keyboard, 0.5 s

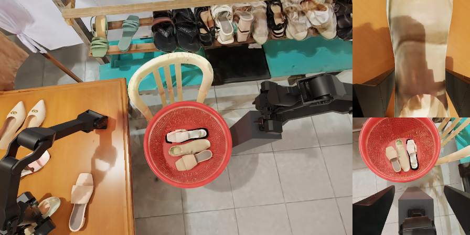R 296 719 222, -41 91 2, 4 0 100, 71. L -566 881 -165, -16 98 -13, -71 -2 71, 58. Camera 921, -1 96 27, 100 1 0

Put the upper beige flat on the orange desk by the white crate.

L> d2 f17 w1 x40
